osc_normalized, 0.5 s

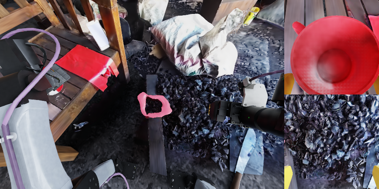R 269 -234 319, 47 -1 -88, -2 -100 0, 93. L 267 437 384, 34 71 -62, 90 -44 -2, 93. Camera 102 21 700, 45 14 -88, 16 -98 -7

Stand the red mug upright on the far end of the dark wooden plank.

[0.000, 0.000, 0.000, 0.000, 0.000, 0.000, -1.00, 0.043, 0.085, -0.067, -0.002, 0.004, -0.004, -1.00]
